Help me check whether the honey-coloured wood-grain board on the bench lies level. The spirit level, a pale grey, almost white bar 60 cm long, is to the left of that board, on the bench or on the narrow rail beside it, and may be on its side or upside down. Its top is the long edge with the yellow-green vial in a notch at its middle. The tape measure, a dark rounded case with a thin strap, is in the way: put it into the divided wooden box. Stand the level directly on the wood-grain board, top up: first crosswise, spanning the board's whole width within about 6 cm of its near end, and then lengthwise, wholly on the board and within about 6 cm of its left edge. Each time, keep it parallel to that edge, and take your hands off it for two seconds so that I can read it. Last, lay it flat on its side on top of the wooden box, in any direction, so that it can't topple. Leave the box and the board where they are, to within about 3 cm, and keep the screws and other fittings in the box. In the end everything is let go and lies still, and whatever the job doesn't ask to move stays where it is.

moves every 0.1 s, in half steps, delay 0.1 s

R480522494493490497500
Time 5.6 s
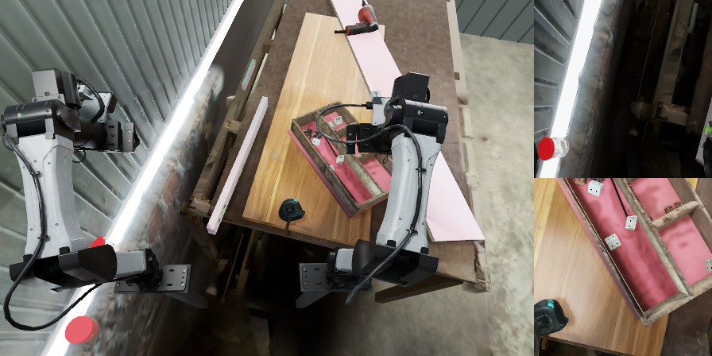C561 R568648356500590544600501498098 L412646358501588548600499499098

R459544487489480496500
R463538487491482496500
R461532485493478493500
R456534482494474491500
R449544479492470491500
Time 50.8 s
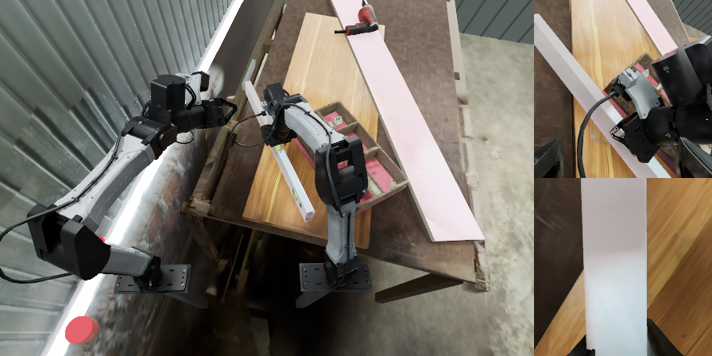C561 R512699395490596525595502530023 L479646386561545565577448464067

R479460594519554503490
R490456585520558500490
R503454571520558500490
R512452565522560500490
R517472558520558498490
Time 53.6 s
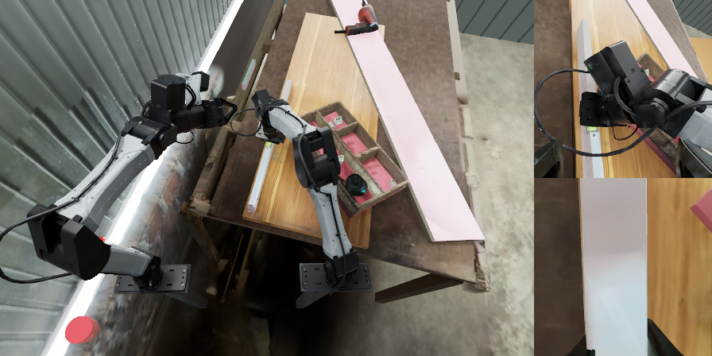C561 R512719414507595531597501474023 L479646386561545565577448464067

R503498506
R503498506
R503498506
R503498506
R502498502
R500500500
R500500500502502500540
R500500500502502500540
R500502498500500500536
R495502495498498502507
R493504493
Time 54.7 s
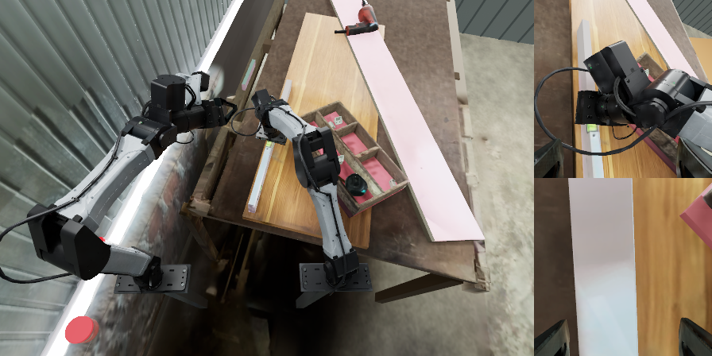C561 R513719414510594533596500472066 L479646386561545565577448464067

R493504493
R493504493
R493502493
R492480491
R492460487
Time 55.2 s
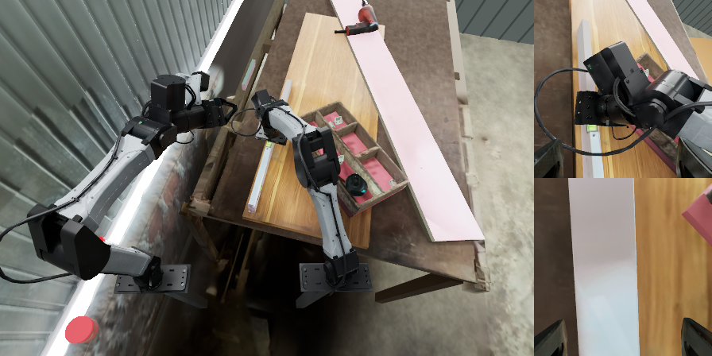C561 R513719414509594533596500472067 L479646386561545565577448464067

R493430485
R486398492505498503500
R481386506513498506500
R476364515520498508500
R481356508518498509500
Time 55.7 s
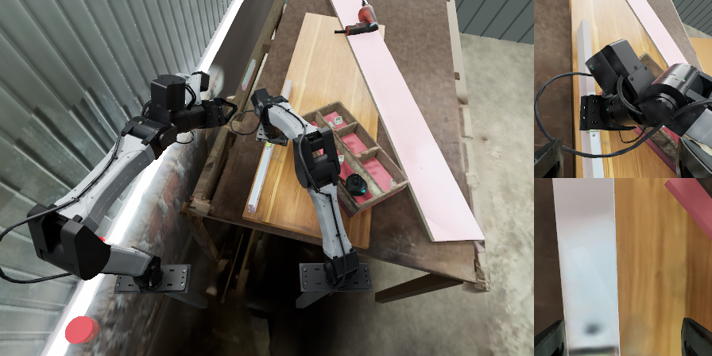C561 R514715409511596525596495473067 L479646386561545565577448464067

R483352505518500509500
R495380529517498513500 L516524511496500509500
R508412551514496518500 L533546522492498520500
R511442549509494517500 L531544525494498520500
R530488553503494516500 L530542531496496523500
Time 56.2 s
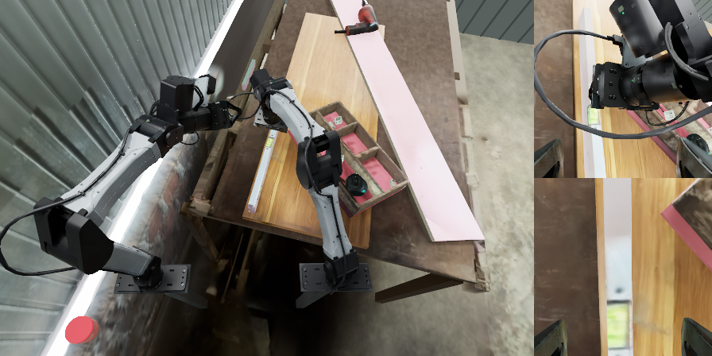C561 R512696412506595531597502475067 L482652386559552562579450466067

R541530553495492515500 L531536535499496525500
R542544559493488518500 L542542539497496527500
R549524544497488525500 L542556541495496529500
R552502525501486528500 L540558541496496531500
R551484511504486532500 L538554542498496531500
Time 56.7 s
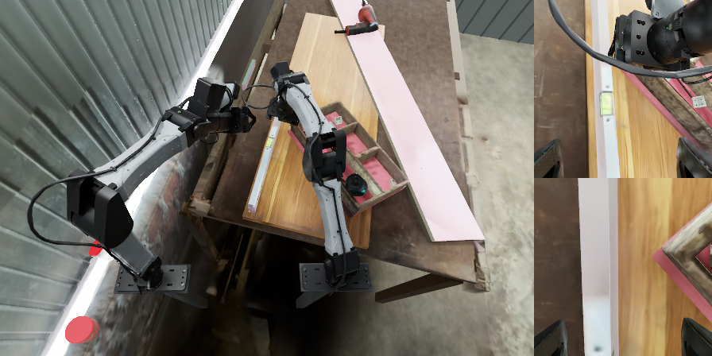C561 R521702422495596529596512476067 L491665391549566557587461469067

R552458484507486535500 L541550543498496531500
R549424477513488538500 L543550545496496531500
R553422468513490534500 L543548545496496531500
R549420466513492536500 L543548545498496531500
R538422464513490536500 L543548545498496531500
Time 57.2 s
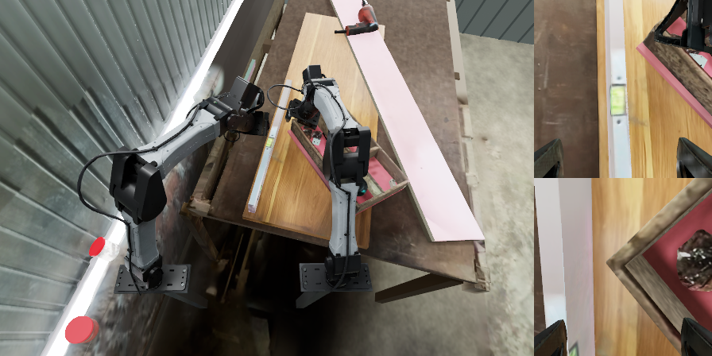C561 R534701419475593529593531479067 L501679397534579550594478472067

R530422466513490536500 L541544543497496529500
R516432479513490528500 L527528534502498520500
R502436489511490524500 L518526529503498514500
R491440494508490521500 L511522524502498512500
R491440496508492519500 L512526522502498512500
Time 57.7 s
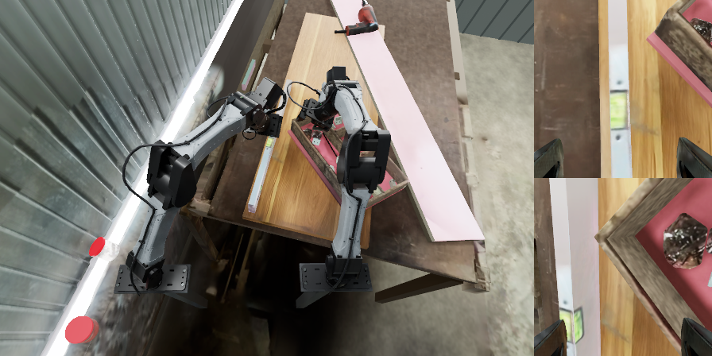C561 R539695413460587529586547481067 L508687402521586547596491473067

R497436505511494516500 L511532516502498512500
R500436510513496514500 L511530514500498510500
R502438510512496512500 L508522513502498510500
R501444508510496512500 L507518515501498508500
R501446508510496510500 L507518513501498508500
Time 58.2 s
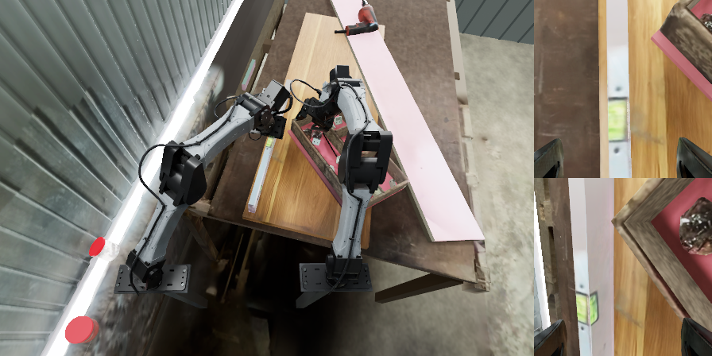C561 R538692412453584527583553482067 L510693404516587546596496474067

R502450510510496510500 L507518513501500506500
R504454509510496510500 L506520511501500506500
R504460509510496508500 L503514507
R504466509509498506500 L503510507
R504470509509498504500 L501506506
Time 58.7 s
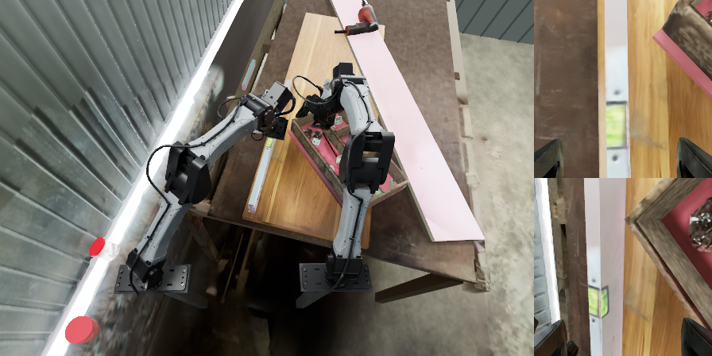C561 R538689412449582527581556483067 L511695405514588545596498474067

R504470509507498505500 L501506506
R504470509509498504500 L499506506
R504476509507498503500 L499506506
R503488504 L501506504
R500492502 L500506502
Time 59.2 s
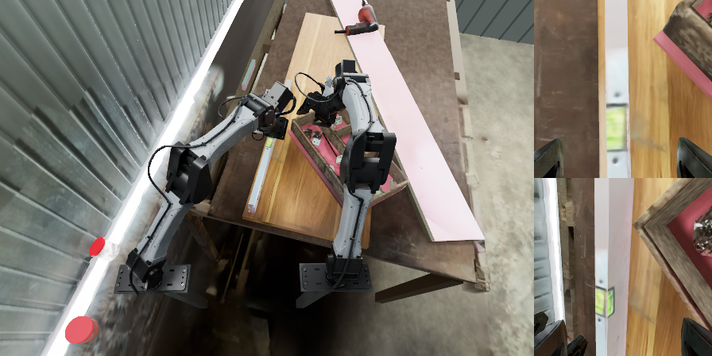C561 R538685413448580529580558485067 L511695405514588546596499474067

hold
hold
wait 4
L495528497498498502500
L490558492494498503500
L488562488493498505500
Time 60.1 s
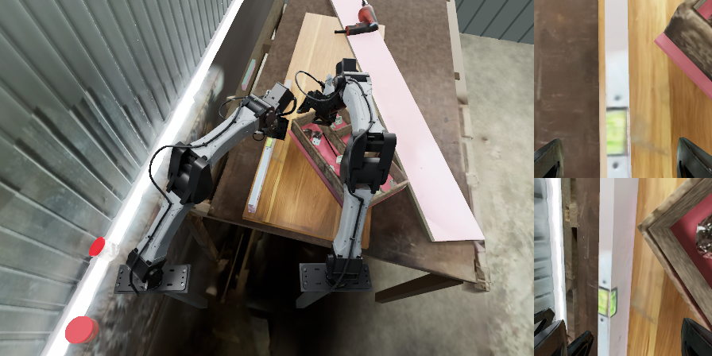C561 R538684413447580529580558486067 L511696406513587547596499474067

L487564486494500503500
L495554497
L492556491
L492528491
L495520497
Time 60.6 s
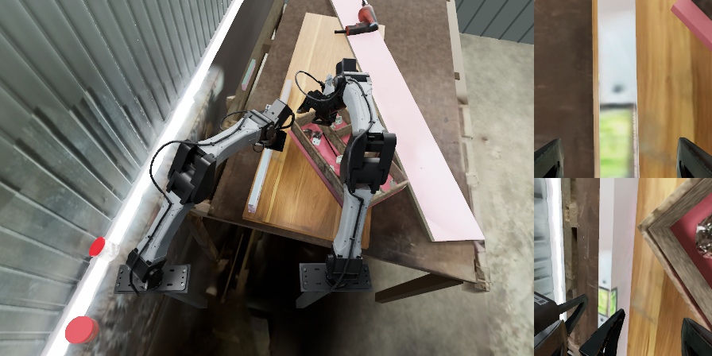C561 R538684413447580529580558486067 L510712405511589544596501474067

L495522497502500498500
L498524498
L493528493
L495522497
L495524495500500498500
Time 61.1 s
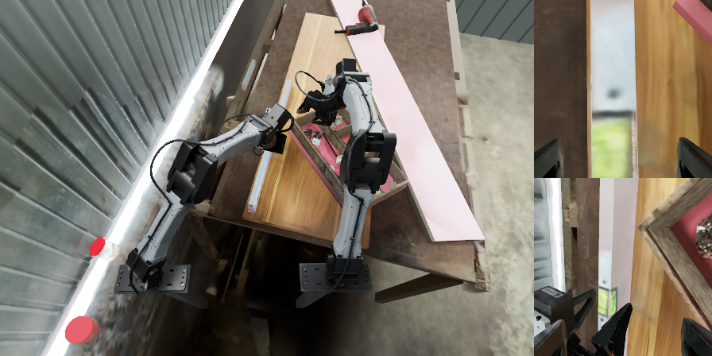C561 R538684413447580529580558486067 L511716406513588546596500474067

L495530495
L490534492
L493526493
L492526491
L492524491
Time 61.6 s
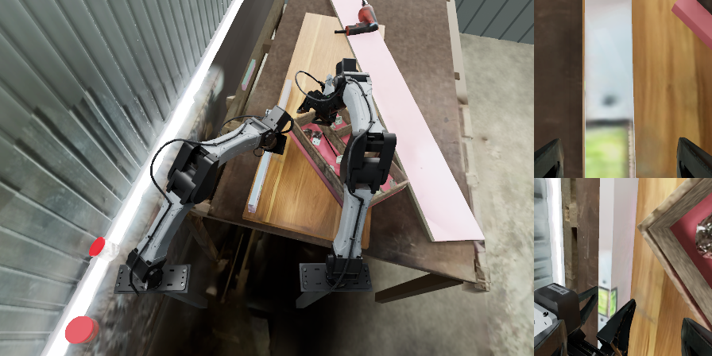C561 R538684413447580529580558486067 L512718406514587548596499474067

L492522491
L492522491
L492522491
L492522491
L493518493
L495510497
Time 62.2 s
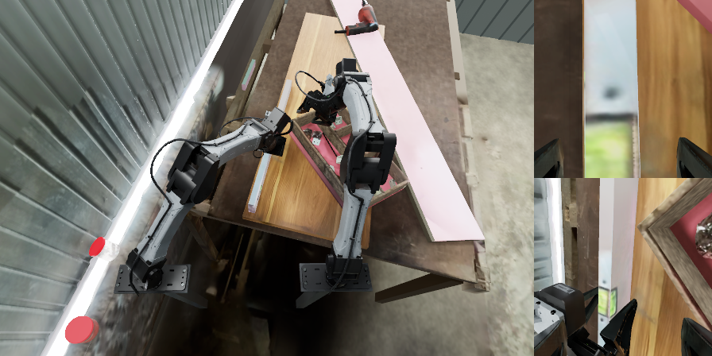C561 R538684413447580529580558486067 L511720406513587547596500474067

L498504498
hold
hold
hold
hold
L502500500500500500460
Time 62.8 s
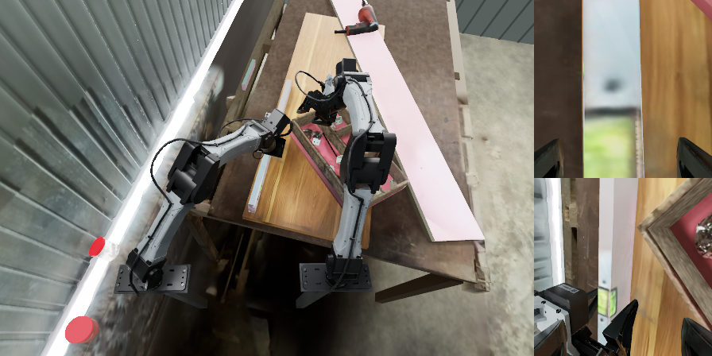C561 R538685413447580529580558486067 L511721405513588546596500474067

L502498500500500500460
L500498502500498500460
L500498502500498500471
L500498502500498500478
L500498502502498500478
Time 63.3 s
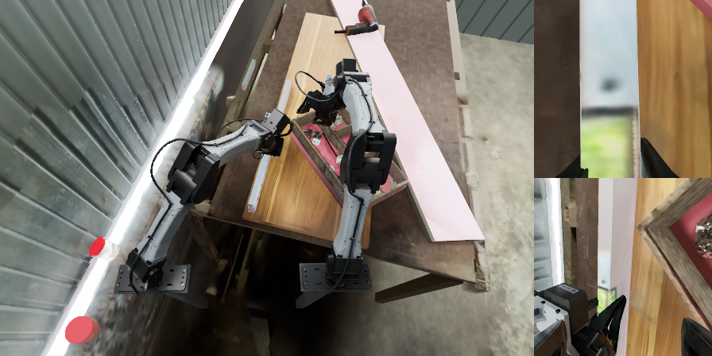C561 R538685413447580529580558486067 L511721405513588546596499474023

L500498502502500500478
L503480506504500497490
L506462511507498495490
L514434518512500490490
L519406525517500485490
L521406525518500486490
L521378523517500485490
L519348523519500484490
L521354525521500482490
L522350528525498481490
L520360529525498481490
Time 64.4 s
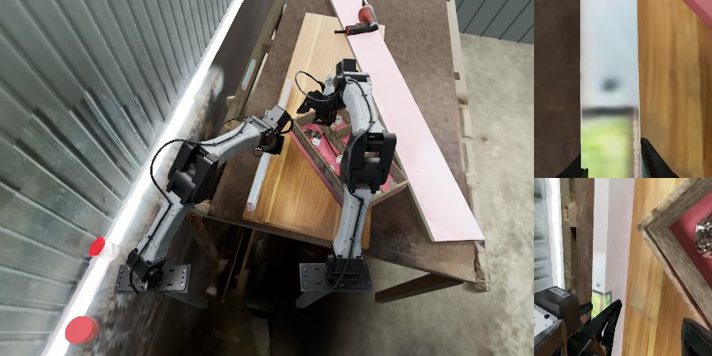C561 R538685413447580529580558486067 L511718404512589544596500473023

L520334529525498481490
L517340527525498481490
L520350529527498481490
L517338525527498481490
L515344524525498481490
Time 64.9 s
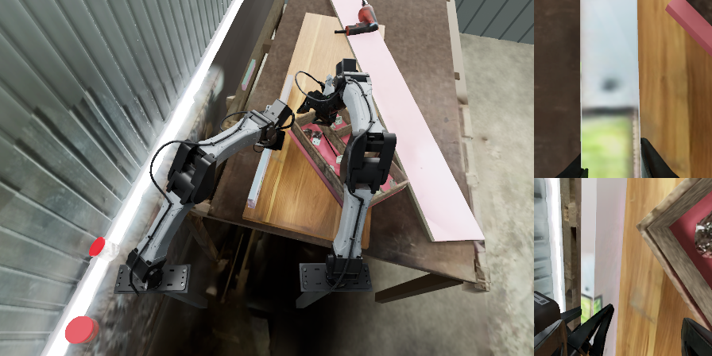C561 R538685413447580529580558486067 L511712404512589543596500473023

L517350527527498481490
L515354526527498481490
L485376509519492472490
L461394497515488461490
L464396493514488465490
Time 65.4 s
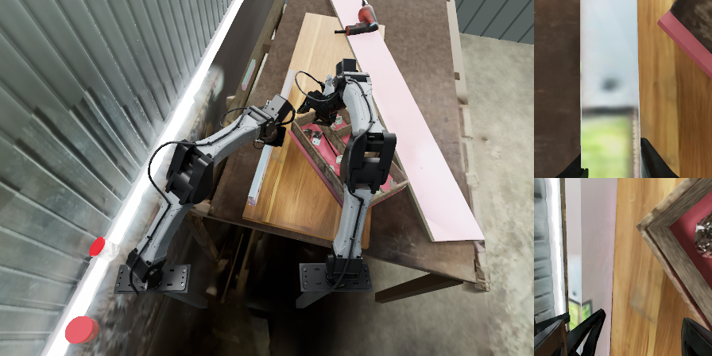C561 R538685413447580529580558486067 L511707404516588545596496474023

L456412492509486464490
L460430495510484457490
L463442487508486458490
R476484490502498510529 L476426480503490453490
R450470481502494520529 L493402483504492446490
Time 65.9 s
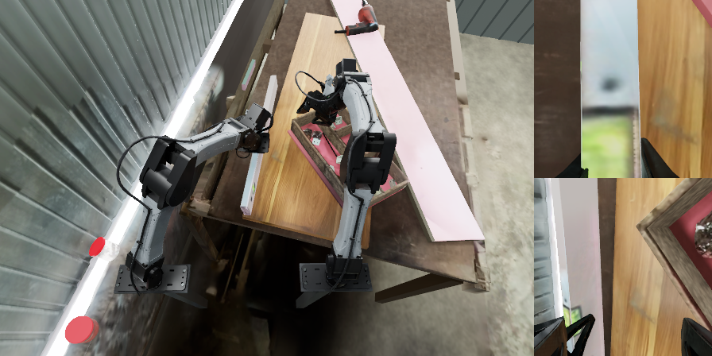C561 R538685413447580529580558486075 L501713399525587542597480484023

R452464483504494522514 L509386492507496452490
R436420473510490531500 L532350496510500447490
R443416478513490526500 L535358504514502457490
R426392465516488534500 L542344498513504451490
R426414473515488528500 L538356497512504455490
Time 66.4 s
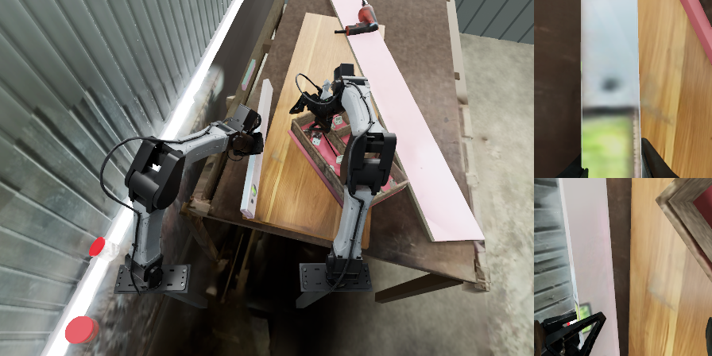C561 R533684409438574525573566484096 L501708396540583538591460490023

R425438482513490524500 L532366498512502457490
R433460492510492519500 L526378499513502463490
R446472492507494513500 L518386501512502467490
R454470492506494511500 L514390501513502471490
R460468493508494509500 L515388503515502473490
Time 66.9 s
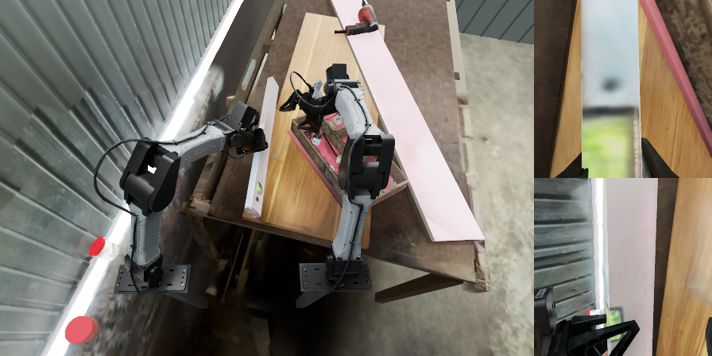C561 R524680407430567526566574487096 L505703394551578535585448493023

R460466495508494509500 L515386505517502472490
R462468495510494508500 L515384505519502472490
R462470495510494508500 L515384505520504474490
R464470493508494509500 L511386506520504476490
R470466493507494507500 L509390506520504478490
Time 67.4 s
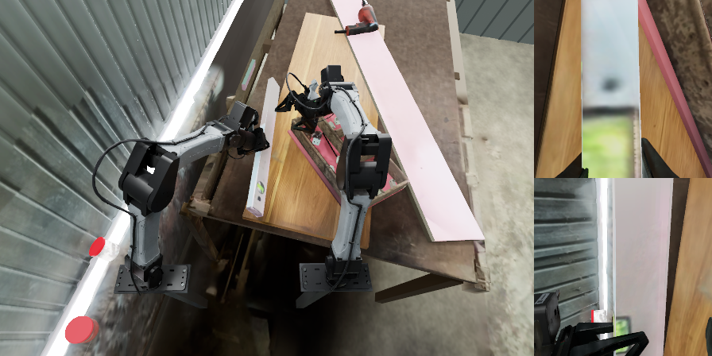C561 R520682408429566525565575488096 L506702393555576534582443494023

R474462493509494506500 L508390509521502480490
R478462494509494506500 L507392507521502480490
R478464494509494506500 L508392509521502482490
R478464494509494506500 L507392507521504482490
R478464494509494504500 L507398507519504484490
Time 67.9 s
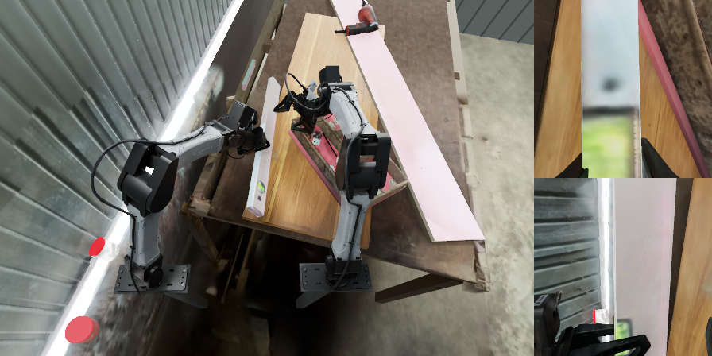C561 R519682408428565525564575488096 L507700393557574535580441494023

R482466493509496504500 L507418507516502487490
R487470496509498502500 L505446505511502492490
R496480499 L505474503507502497490
R500496500 L503490504
R500506500 L501494504
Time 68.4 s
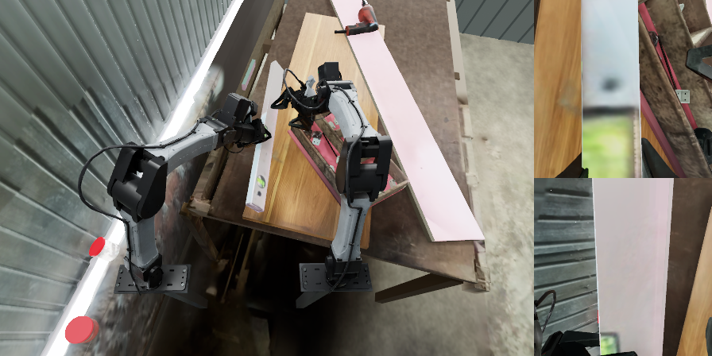C561 R517676407427562527563577493096 L508689394562568539576436489023

R500506502 L501494504
R500506502 L501494504
R500506502 L501494504
R500506500 L501494504
R500506502 L501494504
R500506500 L501494504
R500506502 L501494504
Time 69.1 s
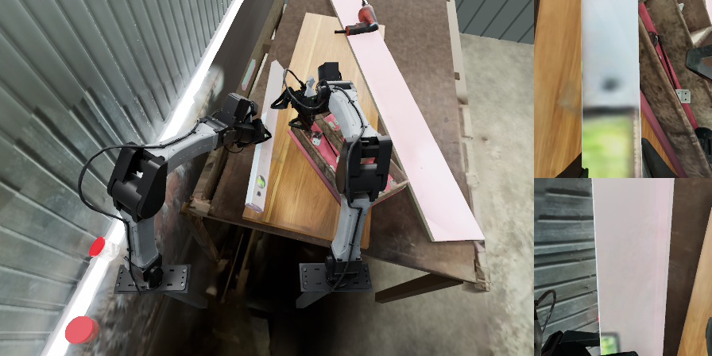C561 R517676407427562527563577492096 L508689394562568539576437488023

R502506502 L501496504
R502506502
R502506502
R502506502
R502506502
R487522505
R473534509498500500500
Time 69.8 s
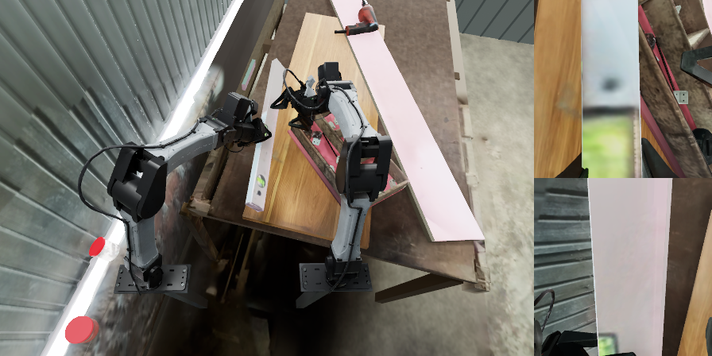C561 R516676407427562527563577493096 L508688394563567540576436488023

R470538504
R471540506492500501500
R479542506492502500500
R481544508492502500500
R483540505492502500500
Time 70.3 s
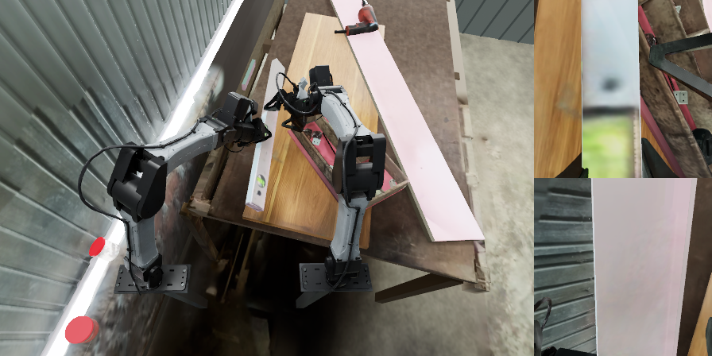C561 R511680409426561528562578495096 L508688394563567540576436488023

R485536505492502500500
R489534504492502500500
R489534506493502497500
R489534506493500497500
R489532504493500497500
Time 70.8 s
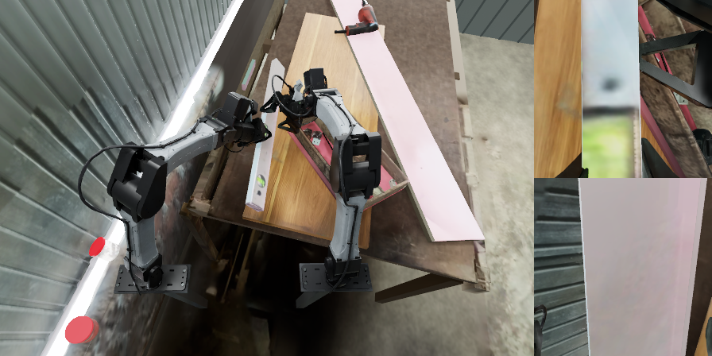C561 R508683409426561527562578494096 L508688395563567540576436488023

R493526505
R497518505
R501514506
R501514506
R499514506
R499514504
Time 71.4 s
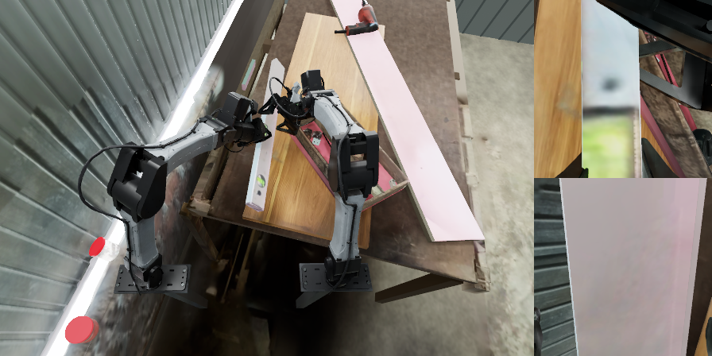C561 R507685409426562526563578493096 L508688395562567540576436488023

R499510504
R499502504
R499498504
R499496504
R499494504
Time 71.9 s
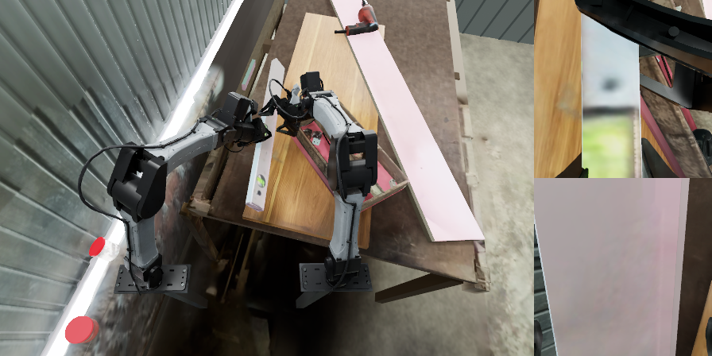C561 R507688410427563525563577491096 L508688395562567540576436488023

R498492502
R499492504
R500492502
R500494502
hold
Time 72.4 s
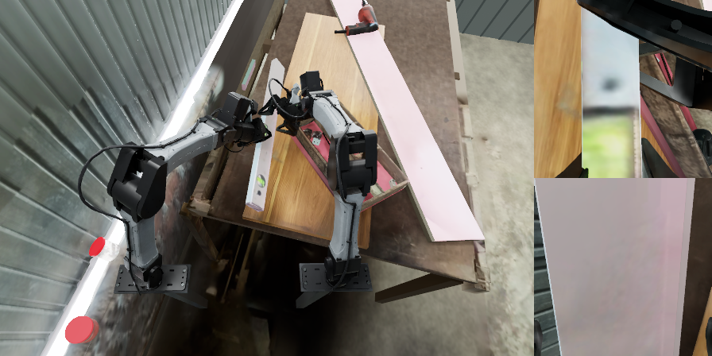C561 R507687410426563525563577492096 L508688395562567540576436488023

hold
R500498500500500502460
R500498500500500502460
R500498500500500502460
R502500500500500500460
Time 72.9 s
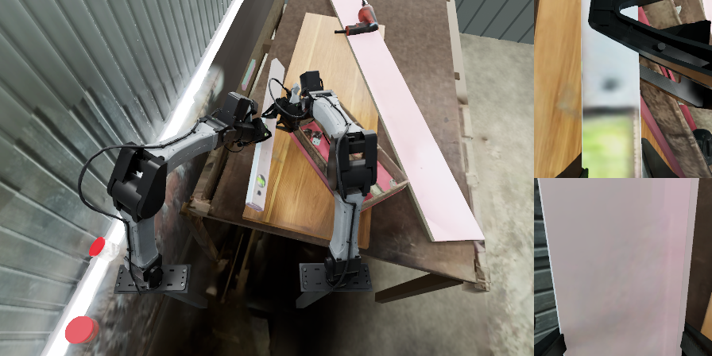C561 R506687410426562526563577492057 L508688395562567540576436488023

R502500500500500500460
R502500500500500500460
L500500500498500500540
L500500500498500500540
L499504496498500500534
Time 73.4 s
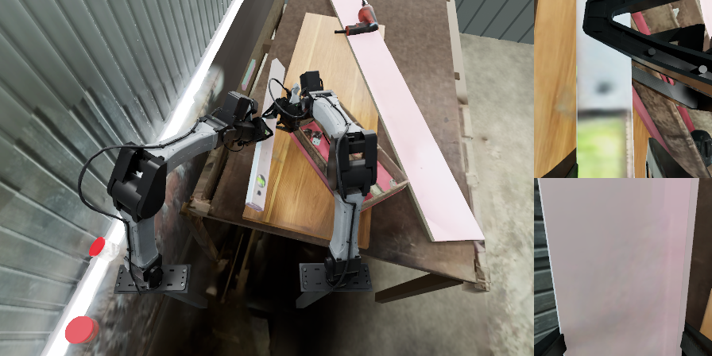C561 R507688410427563526564577492057 L508685396563565541575436486047

R497486494 L493534485491500504507
R495484495 L495542485489500506500
R495484495501498506490 L493542485489500506500
R495484495 L495540485489500504500
R495484495 L495534487491500504500
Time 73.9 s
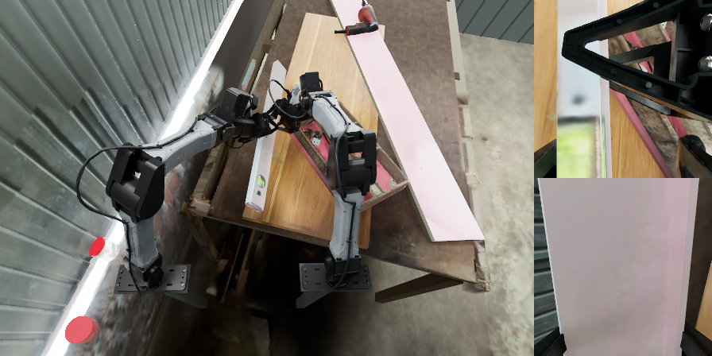C561 R507689411428564526564576491057 L508684396564564543575435486067

R497486496 L487514484493500503500
R497488496 L478494480
R500490498 L462466473
R502490498 L452434470
R502492498 L445418470507500495500
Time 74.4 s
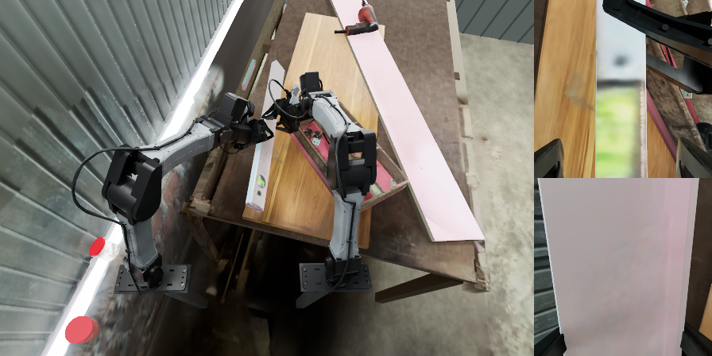C561 R506688410426563525563577491057 L504686391561569538577437490067

R500492498 L445420468507502495500
R500490500 L454440470506504497500
R526470495502502487490 L474466482
R549452491501502475490 L492488491
R549446499505500475490 L499502496
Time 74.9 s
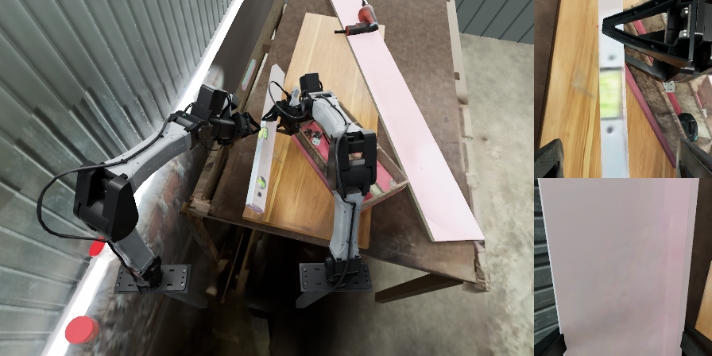C561 R507689407428566520565575486057 L495673387563566541575435489067

R568438526523508469490 L499502496
R584446527525514461490
R597464518518522454490
R601476520517526450490
R608484520515522450490
